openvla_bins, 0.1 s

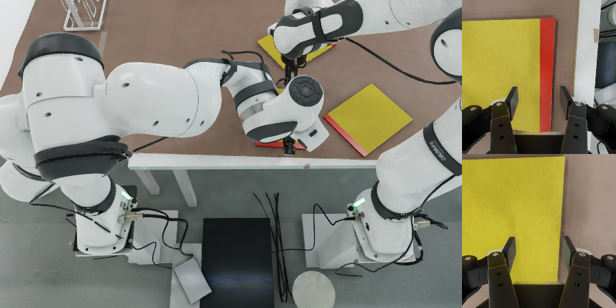R 183 -210 1091, 0 61 79, 9 -79 61, 55. L 166 -45 1008, 4 24 97, -9 97 -24, 55. Camera 926, -2 -43 -90

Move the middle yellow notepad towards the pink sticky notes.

127 126 128 128 128 128 160 128 128 128 128 128 128 158
